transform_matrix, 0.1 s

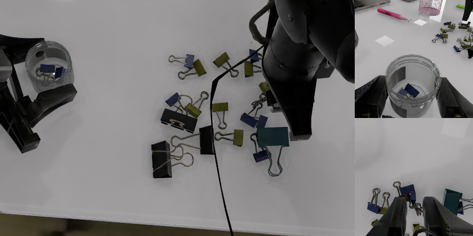R 344 -140 35, -1 0 -100, -99 -16 1, 17. L 353 126 28, 50 -76 -41, -83 -56 2, 50. Camera 10 1 853, 34 -3 -94, 5 -100 5
right matrix: 0.158 -0.987 -0.006 0.344 -0.987 -0.158 -0.004 -0.140 0.003 0.006 -1.000 0.035; gripper: 0.017
left matrix: 0.245 -0.828 0.504 0.353 -0.326 -0.560 -0.762 0.126 0.913 0.023 -0.407 0.028; gripper: 0.050

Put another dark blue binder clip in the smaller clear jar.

right matrix: 0.138 -0.990 0.002 0.345 -0.990 -0.138 -0.001 -0.140 0.001 -0.002 -1.000 0.023; gripper: 0.016
left gripper: 0.044
